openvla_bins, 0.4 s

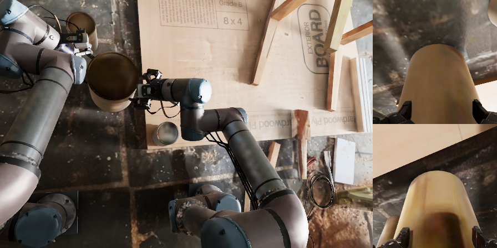R -194 -131 972, -79 -11 60, -30 93 -23, 88. L -341 -189 934, 38 32 87, 30 -93 22, 88. Camera 1118, 27 -14 -95

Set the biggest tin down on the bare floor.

127 129 131 128 128 128 255 127 128 131 128 128 128 255
